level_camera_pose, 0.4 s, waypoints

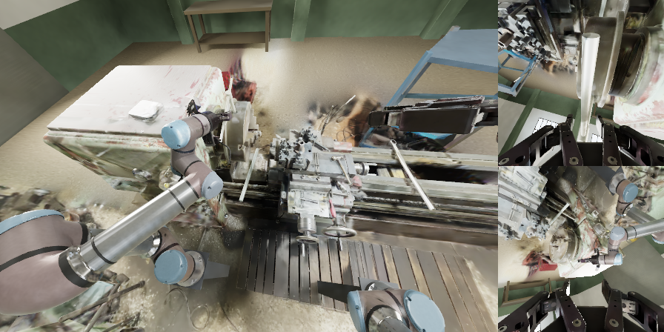R 210 194 220, -63 50 60, -78 -32 -54, 60. L -142 460 587, 32 44 84, -94 25 23, 44. Camera 1162, -6 83 55, 100 7 0
R553549305437550560422468446060 L464615397532544584406525523044

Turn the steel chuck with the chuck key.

L462620380518507598402507518045
